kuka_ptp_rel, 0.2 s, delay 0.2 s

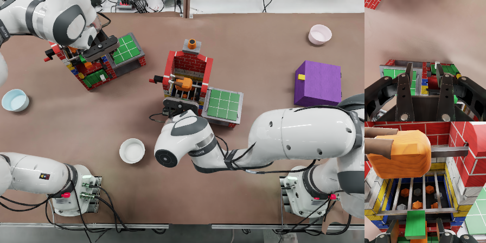R joints 80 19 -2 -112 -57 116 123, 293 27 221, 75 -15 -64, -20 -98 0, 58. L joints -10 -13 -13 -127 -3 114 124, 444 337 321, 0 0 -100, -56 83 0, 41. Camera -68 31 1063, 32 0 -95, 1 -100 0

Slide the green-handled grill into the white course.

R: PTP_REL {A1 0.03, A2 -0.02, A3 0.00, A4 0.00, A5 -0.02, A6 0.07, A7 -0.05}
R: GRIP(15.9)
L: GRIP(40.8)
